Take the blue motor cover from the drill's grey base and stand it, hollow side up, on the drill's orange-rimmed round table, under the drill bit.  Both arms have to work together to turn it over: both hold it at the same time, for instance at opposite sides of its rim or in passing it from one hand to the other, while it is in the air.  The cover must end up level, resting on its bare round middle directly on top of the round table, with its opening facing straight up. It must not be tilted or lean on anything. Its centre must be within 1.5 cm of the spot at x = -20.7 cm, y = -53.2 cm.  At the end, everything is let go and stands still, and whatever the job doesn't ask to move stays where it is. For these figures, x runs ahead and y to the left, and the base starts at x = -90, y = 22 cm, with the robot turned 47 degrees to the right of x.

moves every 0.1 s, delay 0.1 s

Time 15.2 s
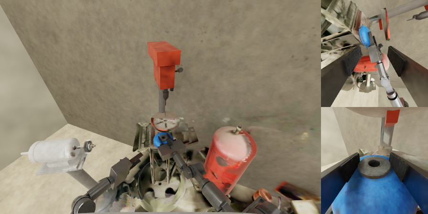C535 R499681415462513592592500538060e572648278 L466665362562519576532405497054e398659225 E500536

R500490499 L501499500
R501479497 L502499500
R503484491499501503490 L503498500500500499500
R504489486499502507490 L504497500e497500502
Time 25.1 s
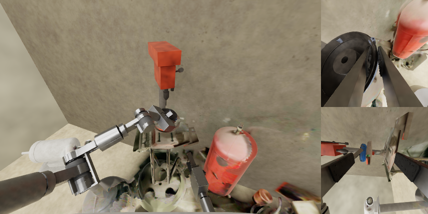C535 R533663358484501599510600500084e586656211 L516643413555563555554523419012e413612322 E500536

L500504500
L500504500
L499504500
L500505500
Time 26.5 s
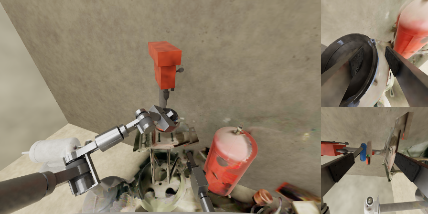C535 R533663358484501599510600500084e586656211 L518642414556562555553525419043e413612322 E500536

L499502499
L499503500
L494497494
L488490488
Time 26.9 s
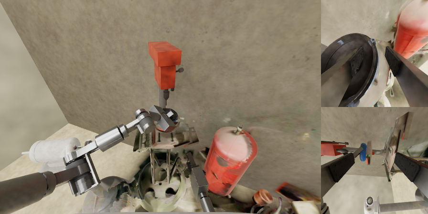C535 R533663358484501599510600500084e586656211 L517642413556562555553525419043e412613322 E500536

L481481481
L475476476
L474478476e482511494
L477478477e487511493
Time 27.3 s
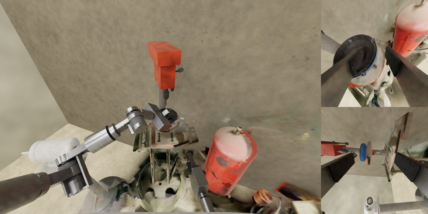C535 R533663358484501599510600500084e586656211 L509632405556562556553525419043e405615322 E500536

L483484483
L487491488
L493496494
L497502499
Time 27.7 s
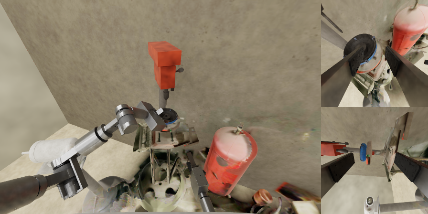C535 R533663358484501599510600500084e586656211 L503625399556562556553526419043e401617320 E500536

L499503499
L500502499
L499502500
L499502500
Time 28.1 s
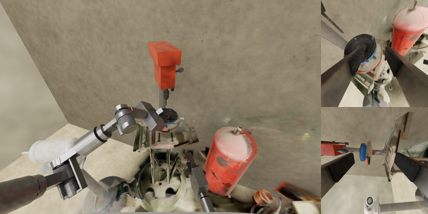C535 R533663358484501599510600500084e586656211 L502625398556561556553526419043e400617320 E500536

L499502499
L500502499
L500503500
L499503500
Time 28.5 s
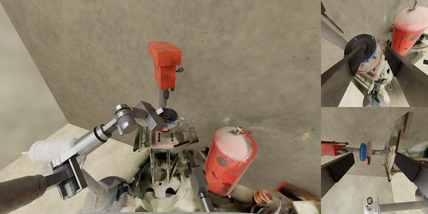C535 R533663358484501599510600500084e586656211 L502625398556561556553525419043e400617320 E500536

L499502499
L499502499
L499502500
L500503500
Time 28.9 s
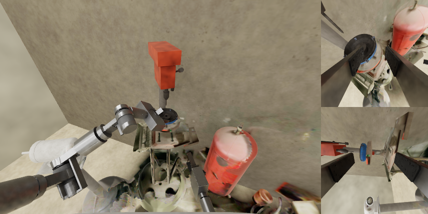C535 R533663358484501599510600500084e586656211 L502625398556562556553525419043e400617320 E500536

L500503499
L499502499
L499502499
L499502500
L499502500
L500502499
L500503499
L499503500
L499502500
L499502499
L500502499
L500502500
L499502500
L499502499
L499503499
L499503500
L500502499
L500502499
L499502500
L499502500
L500502499
done
